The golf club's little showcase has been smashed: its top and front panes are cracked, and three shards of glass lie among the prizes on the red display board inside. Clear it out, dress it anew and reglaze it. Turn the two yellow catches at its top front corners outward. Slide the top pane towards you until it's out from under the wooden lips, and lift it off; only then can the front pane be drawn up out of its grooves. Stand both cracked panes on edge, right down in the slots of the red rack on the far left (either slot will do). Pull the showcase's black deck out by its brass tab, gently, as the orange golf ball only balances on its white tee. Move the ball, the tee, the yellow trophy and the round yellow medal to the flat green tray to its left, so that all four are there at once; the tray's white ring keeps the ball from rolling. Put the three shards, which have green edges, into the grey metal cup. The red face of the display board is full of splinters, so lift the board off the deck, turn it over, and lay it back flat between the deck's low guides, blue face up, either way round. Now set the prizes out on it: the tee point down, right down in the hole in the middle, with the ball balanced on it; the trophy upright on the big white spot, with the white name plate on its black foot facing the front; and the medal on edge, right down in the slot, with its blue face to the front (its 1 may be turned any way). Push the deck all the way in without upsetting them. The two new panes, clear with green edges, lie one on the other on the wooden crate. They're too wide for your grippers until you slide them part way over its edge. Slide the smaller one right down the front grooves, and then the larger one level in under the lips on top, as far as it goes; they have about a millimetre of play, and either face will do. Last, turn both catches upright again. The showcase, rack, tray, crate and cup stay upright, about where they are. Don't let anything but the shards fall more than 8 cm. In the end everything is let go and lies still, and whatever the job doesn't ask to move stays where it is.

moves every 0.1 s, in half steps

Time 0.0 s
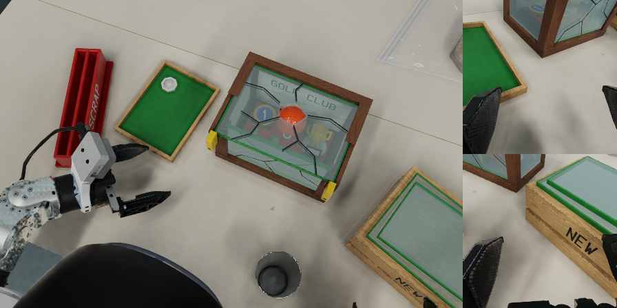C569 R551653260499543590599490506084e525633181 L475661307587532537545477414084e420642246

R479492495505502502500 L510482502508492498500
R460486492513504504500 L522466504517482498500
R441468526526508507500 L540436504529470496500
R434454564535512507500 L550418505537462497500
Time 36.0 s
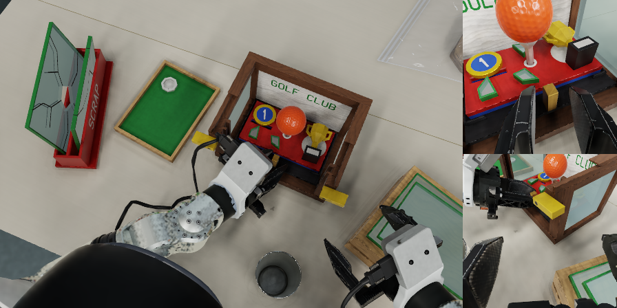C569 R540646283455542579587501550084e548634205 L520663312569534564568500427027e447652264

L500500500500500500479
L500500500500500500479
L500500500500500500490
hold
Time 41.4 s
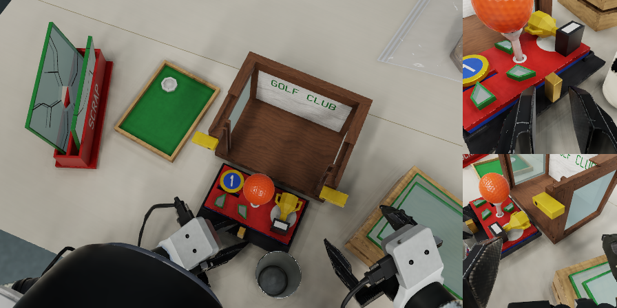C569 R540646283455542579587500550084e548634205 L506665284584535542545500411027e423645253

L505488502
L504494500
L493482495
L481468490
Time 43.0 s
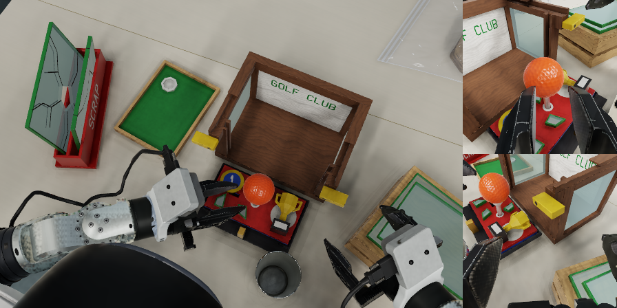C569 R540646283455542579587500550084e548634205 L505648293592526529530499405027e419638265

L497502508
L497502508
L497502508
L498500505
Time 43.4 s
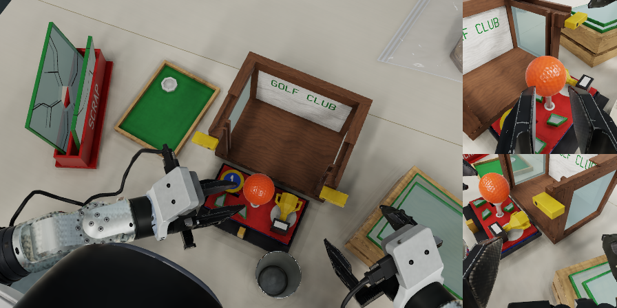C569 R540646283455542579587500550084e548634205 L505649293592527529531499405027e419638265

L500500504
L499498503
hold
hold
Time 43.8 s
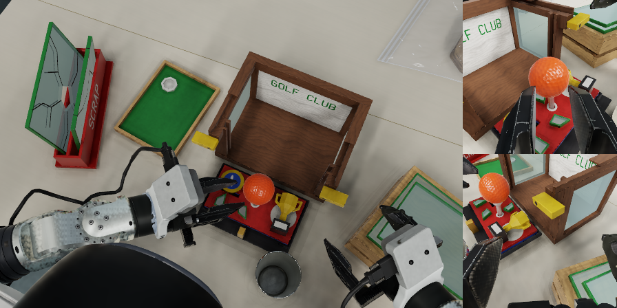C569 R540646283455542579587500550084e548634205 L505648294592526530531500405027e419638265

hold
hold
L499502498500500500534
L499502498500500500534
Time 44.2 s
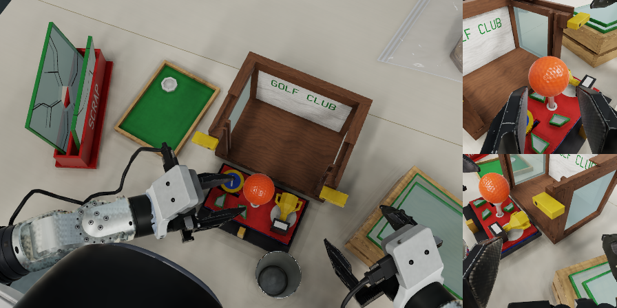C569 R540646283455542579587500550084e548634205 L505649294592527530531499405048e419638265

L500500500502500499520
hold
hold
hold
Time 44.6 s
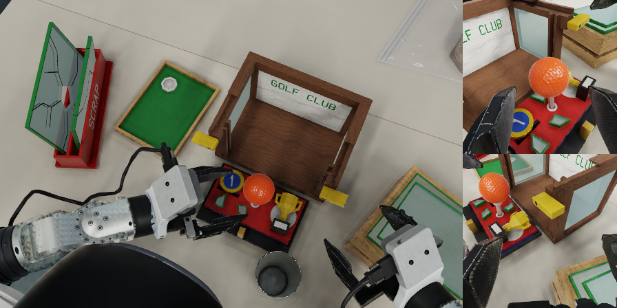C569 R540646283455542579587500550084e548634205 L505648294592526530531500405059e419638265

hold
L512506505
L525510509
L534516514
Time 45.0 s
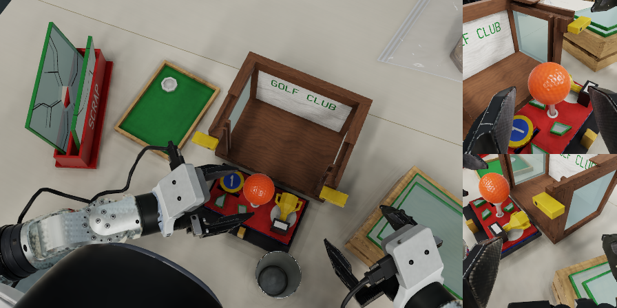C569 R540646283455542579587500550084e548634205 L508649295592525530531500405059e421639266

L534526514
L529524512
L525520509
L514512506
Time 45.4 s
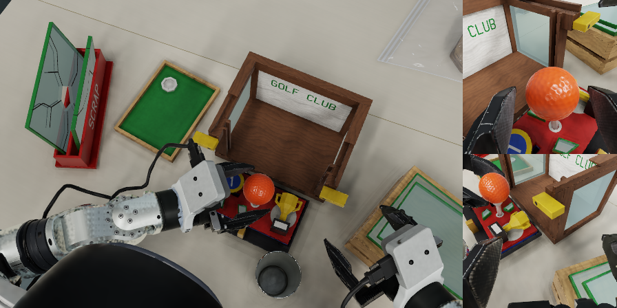C569 R540646283455542579587500550084e548634205 L513652297592526530531499405059e426642268

L506506503
hold
hold
hold
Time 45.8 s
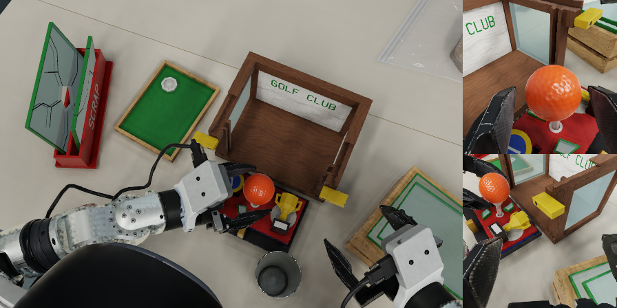C569 R540646283455542579587500550084e548634205 L513653297592526530531499405059e427643269

L503498501502500499474
L503498501502500499474
L501498502500500500485
L500498500500500500492
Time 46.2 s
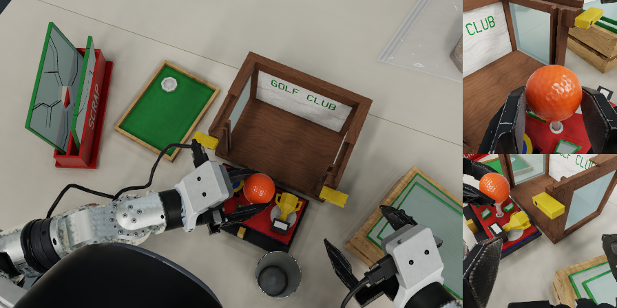C569 R540646283455542579587500550084e548634205 L513653297592526530531500405042e427643269

L500498500500500500492
L500498500500500500492
L500486500
L500474500
L501464497
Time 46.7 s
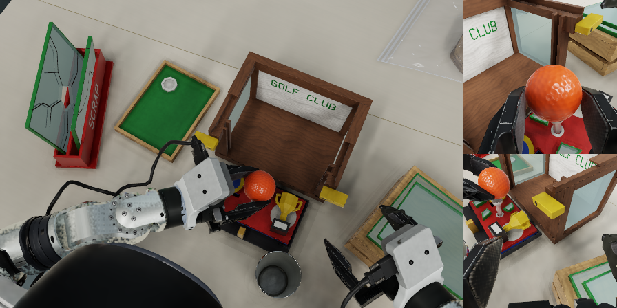C569 R540646283455542579587500550084e548634205 L513650297592526530531500405042e427642269

L501462497
L469480493504492498490
L438498490510482497490
L399506488518470495490
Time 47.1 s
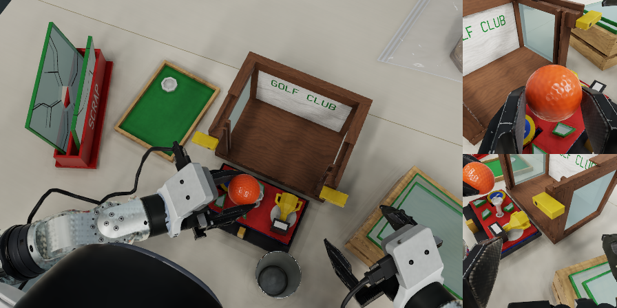C569 R540646283455542579587500550084e548634205 L505651296589528537538501408042e422640264

L382494490527462491490
L373486517518450486490
L378478543510440484490
L402486589492432489490
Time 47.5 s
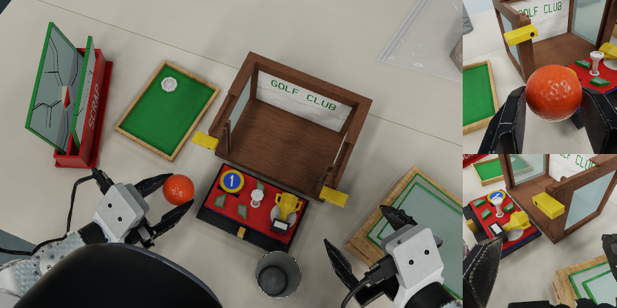C569 R540646283455542579587500550084e548634205 L483651299573522565566503425042e411632248

L420502614479426495490
L455528630475432509490
L475552628475438522490
L486568629478450523490
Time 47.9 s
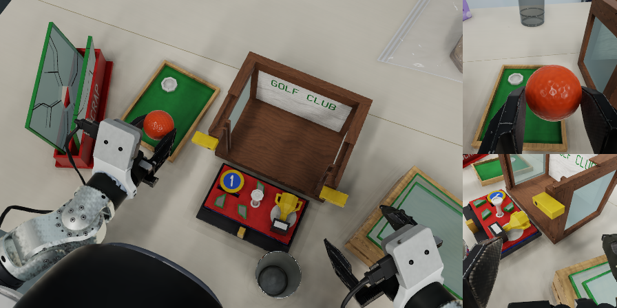C569 R540646283455542579587500550084e548634205 L477651324542527587590499457042e419640258

L489572625482458516490
L485562618489466508490
L489550612493474504490
L486534589499480503490
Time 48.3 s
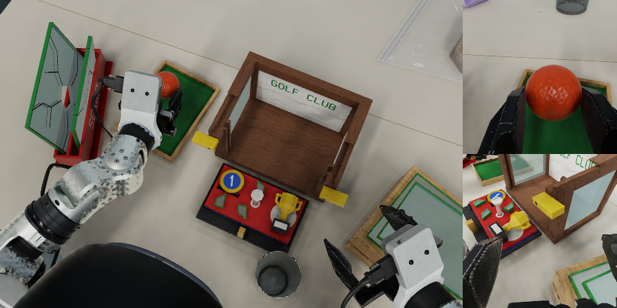C569 R540646283455542579587500550084e548634205 L476660345523535591597500475042e432645270

L491524568501486502490
L492522536501492502490
L495524516
L498522505
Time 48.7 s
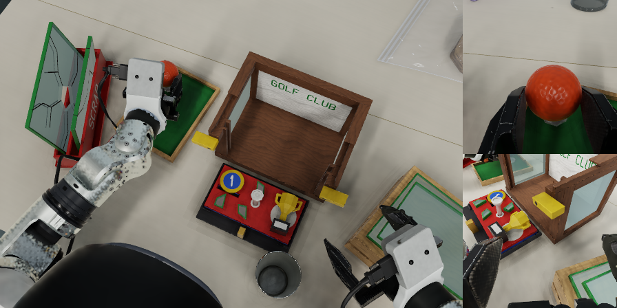C569 R540646283455542579587500550084e548634205 L475665351518536592598500480042e437645274

L502518504
L501510502
hold
hold
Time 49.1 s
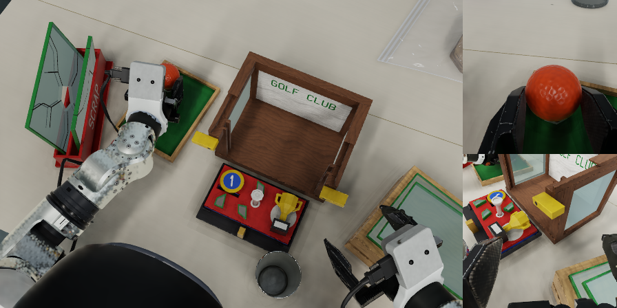C569 R540646283455542579587500550084e548634205 L475666351518535592598500480042e437645273

hold
L500500500503502501519
L500500500501500502519
L500500500500500500513
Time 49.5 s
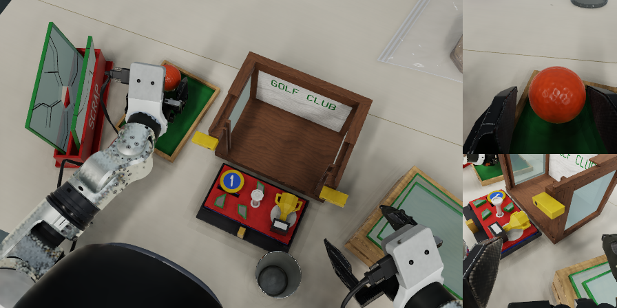C569 R540646283455542579587500550084e548634205 L475667351519534592598500480058e437646273

hold
hold
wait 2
L498482492
L495466482
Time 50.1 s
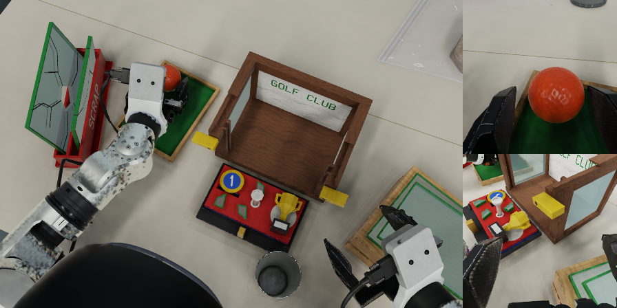C569 R540646283455542579587500550084e548634205 L475665350519535592598501480059e436645273

L497454472
L495454469
L493460456503512501500
L491468444505524504500
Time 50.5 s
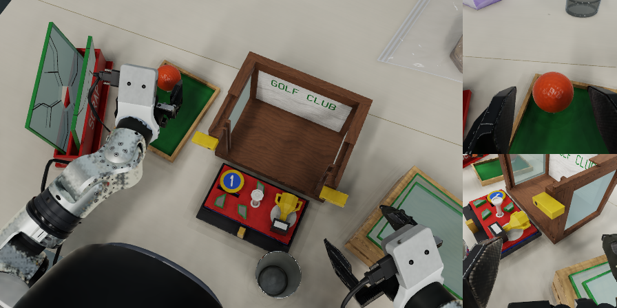C569 R540646283455542579587500550084e548634205 L473659344521534592597503477059e430644270

L493464413505544506500
L500458387505560506500
L518464371500568504500
L542470370496570500500
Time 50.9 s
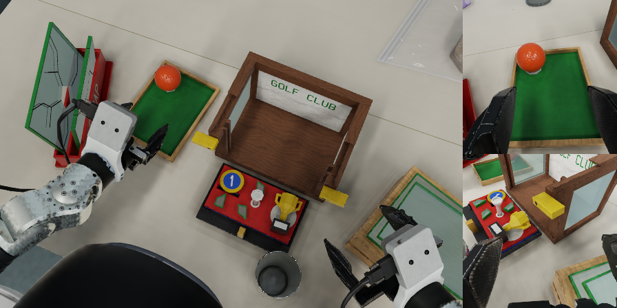C569 R540646283455542579587500550084e548634205 L472655324548537579583509446059e415635260

L564478372492572497500
L572494370486572498500
L575484372492578502500
L572472374499582507500
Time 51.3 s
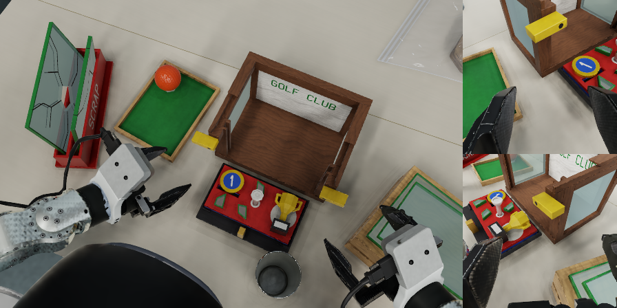C569 R540646283455542579587500550084e548634205 L485652302577541548551506414059e410628260

L589490415497572508500
L606518453490556507500
L589546480482536509500
L556574482474520516500
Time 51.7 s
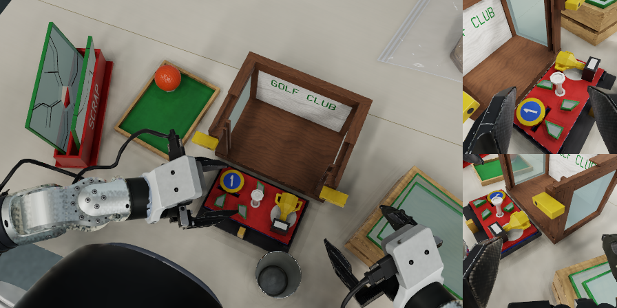C569 R540646283455542579587500550084e548634205 L503651295589542520519506402059e418630274

L528560490481510515500
L520538499489506510500
L506522499494502505500
L501512502
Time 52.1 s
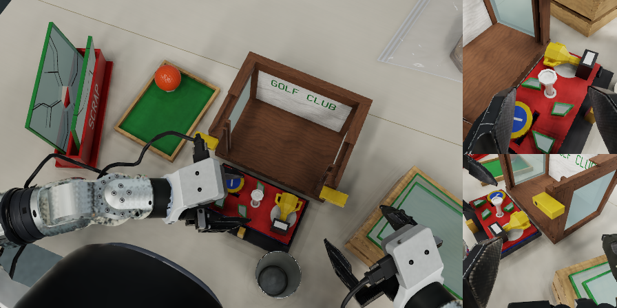C569 R540646283455542579587500550084e548634205 L507656294588546513514501401059e423634277

L498506501
L498504501
L498504501
L498504501
hold
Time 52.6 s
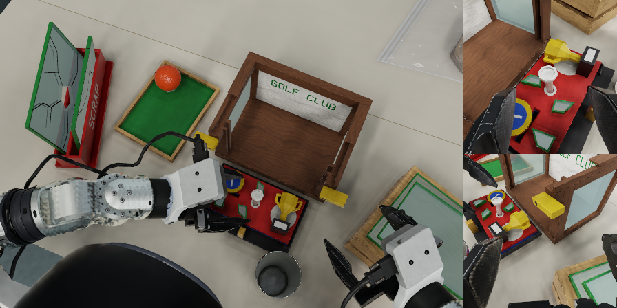C569 R540646283455542579587500550084e548634205 L507657294587547513515501401059e423634277

hold
hold
hold
L512512501500500500467
L523524501500500500467
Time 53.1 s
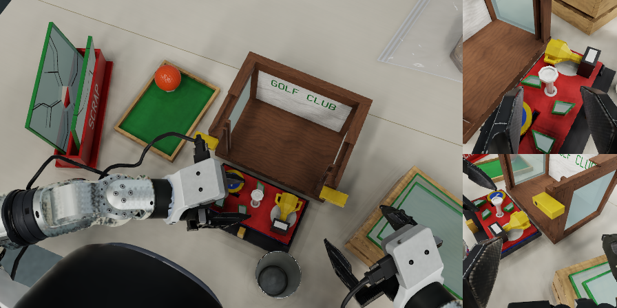C569 R540646283455542579587500550084e548634205 L508658294587547513515500401038e424635276

L527532504500500500480
L523532506
L513522504
L507510501
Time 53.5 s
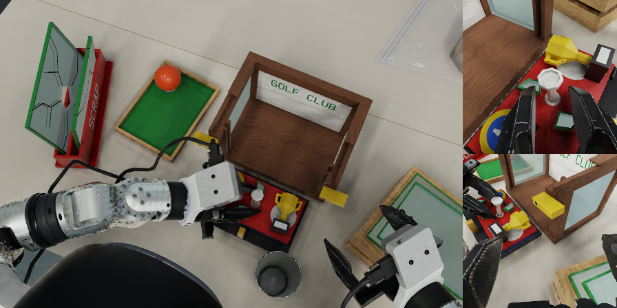C569 R540646283455542579587500550084e548634205 L512663295587547514516500401027e428638277

hold
hold
hold
hold
R500500500500500500460 L499500498500502500473
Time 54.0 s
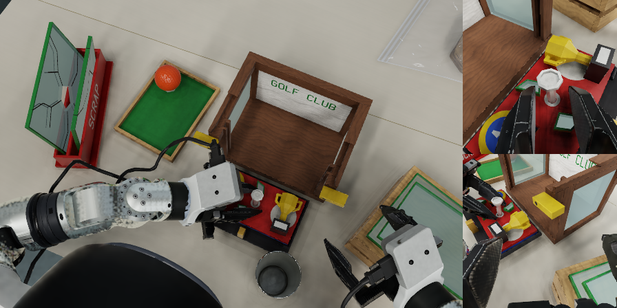C569 R540646283455542579587500550077e548634205 L512663295587547513515500401020e428638277

R500500500500500500460 L499500498500502500473
R500500500500500500461 L500500500500500500486
R500500500500500500480 L500500500500500500494
R500500500500500500492 L500500500500500500494
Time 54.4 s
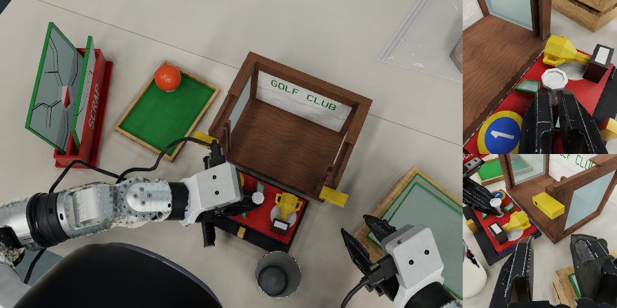C569 R540646283455542579587500550031e548634205 L512663295587547513515500401007e428638277

L500500500500500500494
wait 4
L500488500
L500476500
L499460498
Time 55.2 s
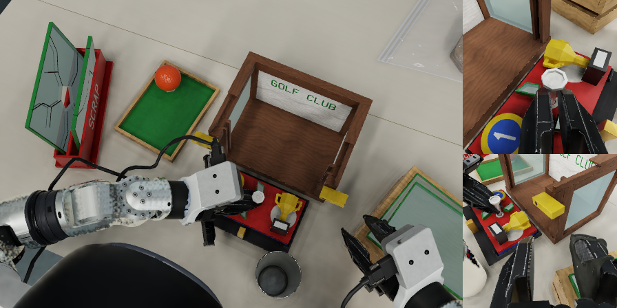C569 R540646283455542579587500550031e548634205 L512660295587547513514500401007e428637278

L499450498
L477448490499508512494
L455448483499516521494
R487492480494490505500 L421446483505528540494
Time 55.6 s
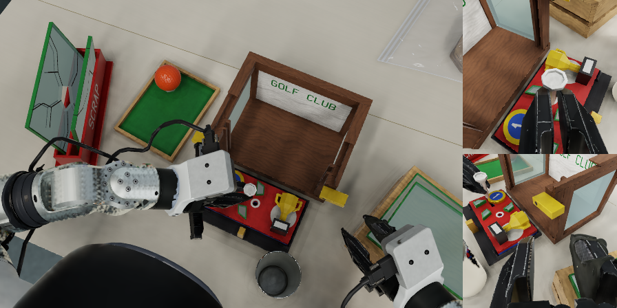C569 R540646283454542578586501550031e548634205 L507651295584554509509504400007e426629282

R476482458488482511500 L401442484512538553494
R428474452475466513500 L398458504524544559494
R385472457468456512500 L407482521532544558494
R360488474456450498500 L415504549543544556494
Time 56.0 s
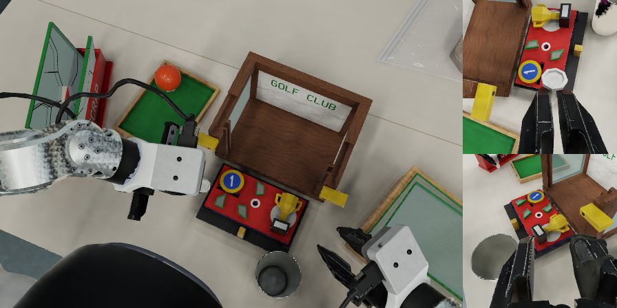C569 R527640278438548562574511566031e552629210 L490644296562579501478518404007e421610285

R359508486449450484500 L419512561547546555494
R396540509448460462500 L417520575548548556494
R429568519449470445500 L414524586548548556494
R463584537457482435500 L412530596547550559494
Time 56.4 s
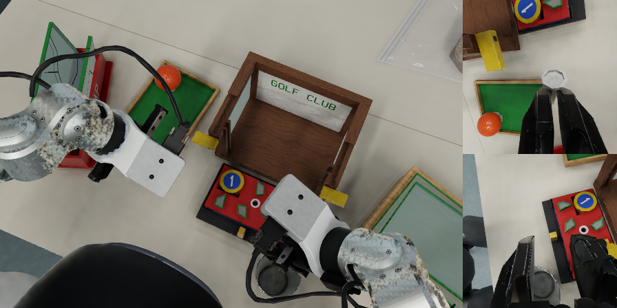C569 R508643282440574531558512581031e553622237 L476648307535593510442529424007e420604284

R483586550466490427500 L411532601545550560494
R496578549475494434500 L430546607536548560494
R496566540478494446500 L445562606529546559494
R504548529485498463500 L467566592518532552494
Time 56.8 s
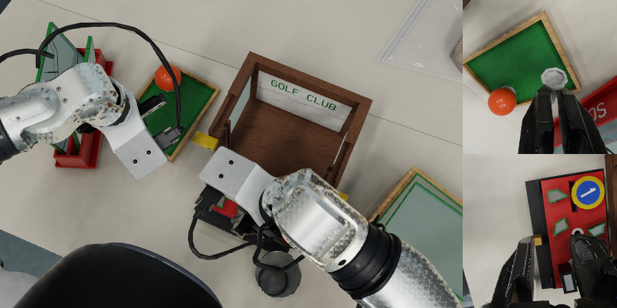C569 R505654289470594516554503584031e544612255 L467657323508597522414518452007e424608288

R509530527494502471500 L475560577510518545494
R507514514499502485500 L490550555502510533494
R503502510501500493500 L491542548500506527494
R504496507e504478503 L487530532502502517494
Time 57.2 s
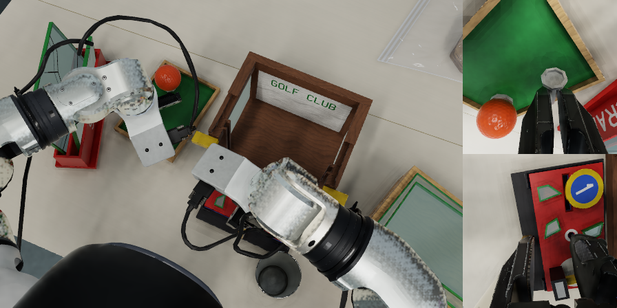C569 R506657291479597514555500584031e540611258 L466666331491597524408501461007e433614293

R502494508e504476503 L490524519502498508494
R499496503 L494518510
R496498502 L497518508
R500496504 L499510507
